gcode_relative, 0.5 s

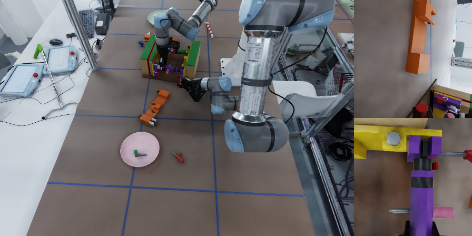R 501 61 90, -4 10 -99, 18 98 9, 31. L 399 189 65, 77 -40 -49, 50 -8 86, 16. Camera 377 1112 1026, 3 -58 -82, -100 -4 0

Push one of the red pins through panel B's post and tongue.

T1 G91 G1 X0.6 Y0.2 Z-3.9 A1.4 B0.0 C-0.1 S0.0
T2 G91 G1 X0.0 Y0.0 Z0.0 A0.0 B0.0 C0.0 S0.0
